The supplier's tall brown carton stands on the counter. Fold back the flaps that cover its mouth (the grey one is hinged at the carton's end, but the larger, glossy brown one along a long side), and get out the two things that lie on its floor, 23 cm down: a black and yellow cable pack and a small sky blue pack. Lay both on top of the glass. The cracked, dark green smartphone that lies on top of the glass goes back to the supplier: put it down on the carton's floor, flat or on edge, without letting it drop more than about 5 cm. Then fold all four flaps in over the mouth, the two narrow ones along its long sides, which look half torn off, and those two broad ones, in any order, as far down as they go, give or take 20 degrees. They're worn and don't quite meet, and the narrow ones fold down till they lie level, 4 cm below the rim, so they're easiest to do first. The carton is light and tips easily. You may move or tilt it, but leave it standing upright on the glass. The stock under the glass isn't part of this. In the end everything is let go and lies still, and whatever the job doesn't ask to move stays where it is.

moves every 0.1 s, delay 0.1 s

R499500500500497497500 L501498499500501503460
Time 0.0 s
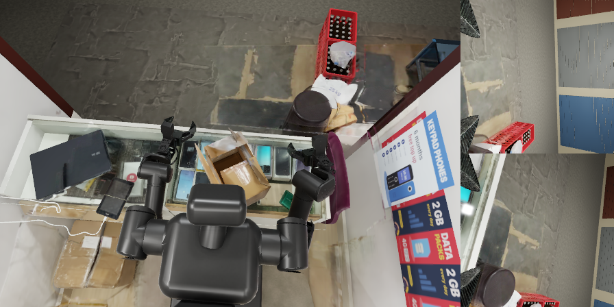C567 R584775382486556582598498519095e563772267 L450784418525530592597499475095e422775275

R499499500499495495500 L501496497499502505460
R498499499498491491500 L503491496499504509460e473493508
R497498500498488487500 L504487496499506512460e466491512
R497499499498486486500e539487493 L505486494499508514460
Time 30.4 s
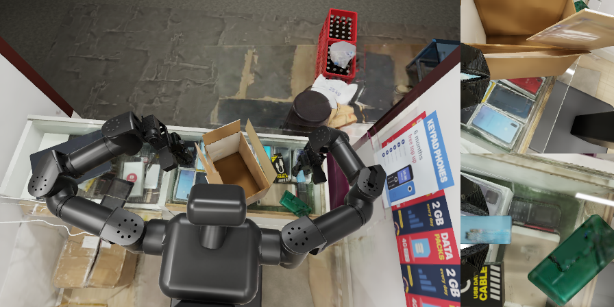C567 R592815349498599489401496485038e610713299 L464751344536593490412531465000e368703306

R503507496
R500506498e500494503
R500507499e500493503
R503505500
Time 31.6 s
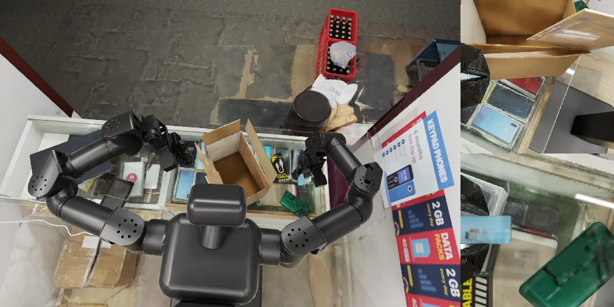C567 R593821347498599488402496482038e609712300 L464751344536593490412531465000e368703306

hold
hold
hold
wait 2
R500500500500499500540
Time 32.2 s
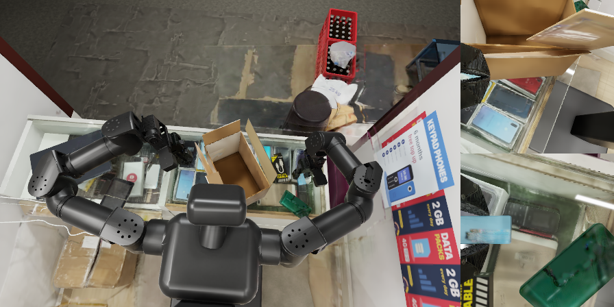C567 R593821348498599488402496482038e609711300 L464751344536593490412531465000e368703306

R500500500500499500540
R500486498500499500540
R500473496500498500533
R499478491501494499521
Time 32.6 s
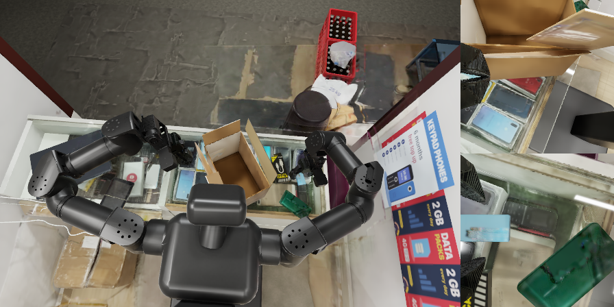C567 R593818347498599487402496480078e610710299 L464751344536593490412531465000e368703306

R497489485501490499512
R494498473499485499505
R493501468500482499500e510492484
R492503466499481499500e509492484
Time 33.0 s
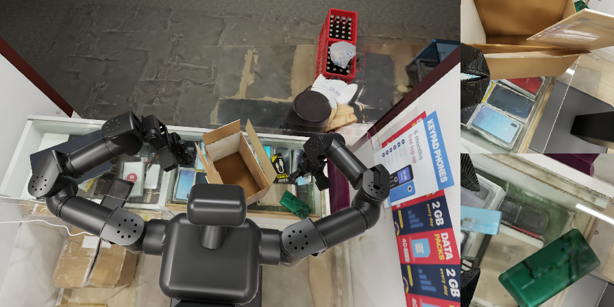C567 R591814339502599488407498464095e613707294 L464751344536593490412531465000e368703306

R494502467499482498500
R493501472500484499500
R494502471499485499500
R495503472499486499500
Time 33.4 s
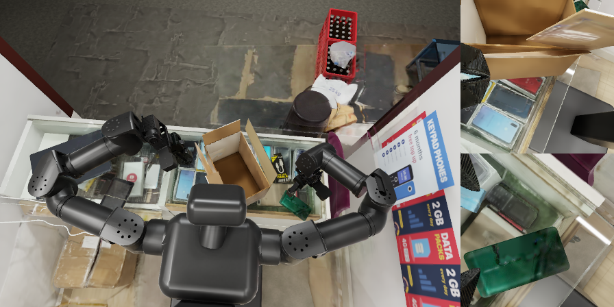C567 R588815328507599489419500442095e616706289 L464751344536593490412531465000e368703306

R494504472499487499500
R495503474498488499500
R496503476498489499500
R497506481499491499500
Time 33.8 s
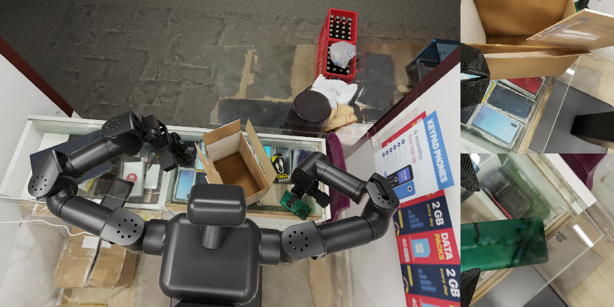C567 R585816319511599490431500428095e617706285 L464751344536593490412531465000e368703306

R498509484499493500500e501497499
R498507490499496500500e500496501
R501505497
R500507500
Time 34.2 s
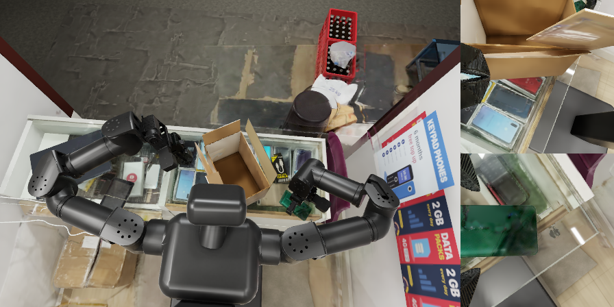C567 R584819313512599490437500422095e618705284 L464751344536593490412531465000e368703306

R501508497500499500500
R500508497
R499507497
R501507498
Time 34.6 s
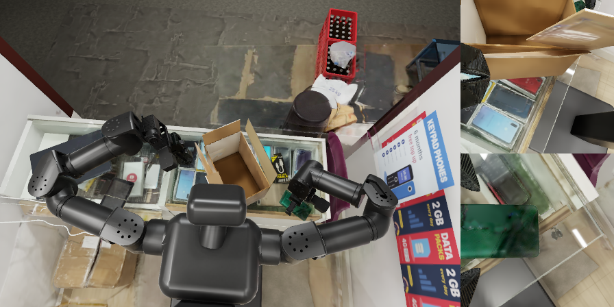C567 R584821313512599491438500422095e617706285 L464751344536593490412531465000e368703306

R501507499e498498506
R501507498e498498507
R502503501
R501501502
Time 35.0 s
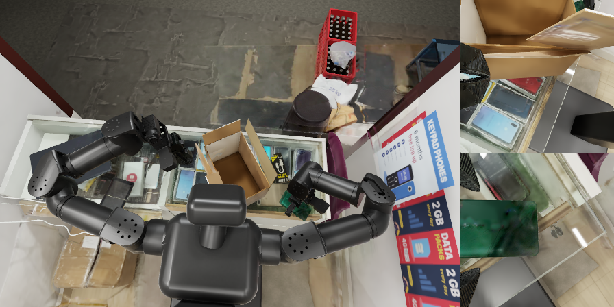C567 R584824312512599490438500422095e617706286 L464751344536593490412531465000e368703306

hold
hold
hold
R501500501500500500465
R501500501500500500465
